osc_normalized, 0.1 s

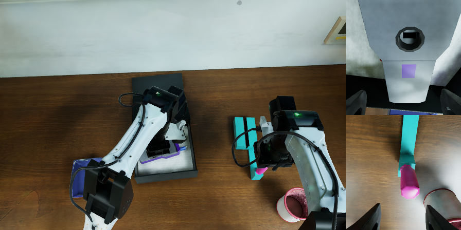R 316 -273 148, -2 1 -100, 2 -100 -1, 42. L 399 66 100, -8 25 -97, -96 -28 0, 67. Camera 60 -7 941, 47 0 -88, -3 -100 -1

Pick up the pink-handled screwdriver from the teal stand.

[0.000, 0.000, 0.000, 0.000, 0.000, 0.000, 0.18, -0.002, 0.001, -0.004, 0.000, 0.000, 0.000, -0.28]
